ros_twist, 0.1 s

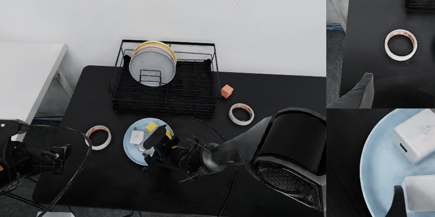R 258 76 51, 44 56 -71, 78 -62 -1, 47. L 169 295 259, 64 -2 -77, -3 -100 0, 98. Camera 12 26 671, 56 2 -83, 4 -100 0

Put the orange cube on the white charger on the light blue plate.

right_twist: {linear: {x: 0.074, y: -0.180, z: 0.109}, angular: {x: -0.39, y: 0.19, z: -0.13}}
right_gripper: {position: 0.063}
left_twist: {linear: {x: 0.000, y: 0.000, z: 0.000}, angular: {x: 0.00, y: 0.00, z: 0.00}}
left_gripper: {position: 0.099}
